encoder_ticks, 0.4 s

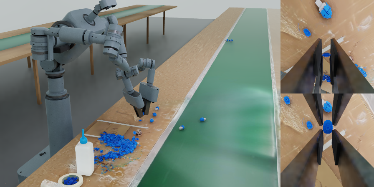R joints 42 94 -31 -89 66 44 52, 390 -7 77, 21 31 -93, 82 -58 -1, 15. L joints -157 -105 141 -89 -18 110 -114, 413 26 82, -10 -15 -98, 82 -57 0, 15. Camera 987 -1685 865, -31 89 -34, 94 33 0
2521,3112,1699,1038,2797,2548,2642,15,261,848,3647,1039,1844,3297,751,15

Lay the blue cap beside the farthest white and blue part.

2521,3112,1699,1038,2797,2548,2642,30,261,848,3647,1039,1844,3297,751,12
